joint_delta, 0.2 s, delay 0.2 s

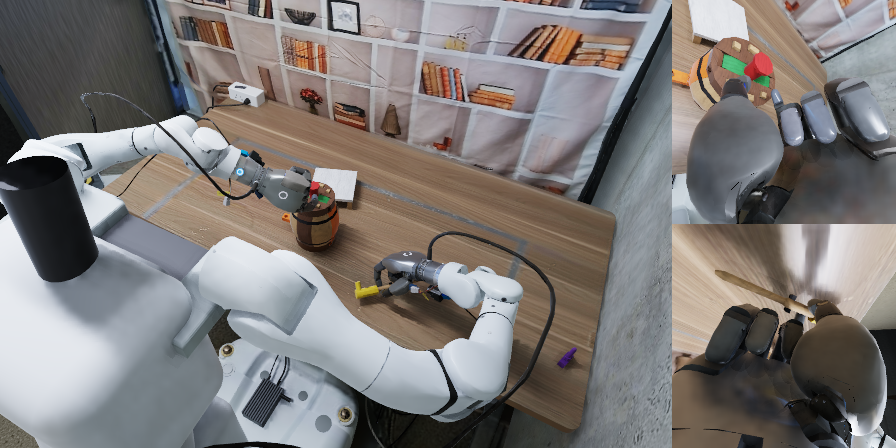R joints -46 -66 -27 -77 -32 62 12, 389 -248 33, -16 22 -96, -80 -60 0, 8, tips -54 -156 227, -55 -173 228, -28 -136 138, -7 -141 132, 7 -152 120. L joints 21 57 46 -141 96 -46 -12, 452 -1 211, 88 3 -47, 4 -100 1, 34, tips -66 145 221, -66 189 221, -32 148 125, -15 158 120, 5 162 111. Camera -231 -439 965, 60 31 -73, 46 -89 0

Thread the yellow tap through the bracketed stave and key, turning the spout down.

R509488494471640464566492t500501500i500501500m500500500 L513543475497532544616503i500499500m500500500l500500500
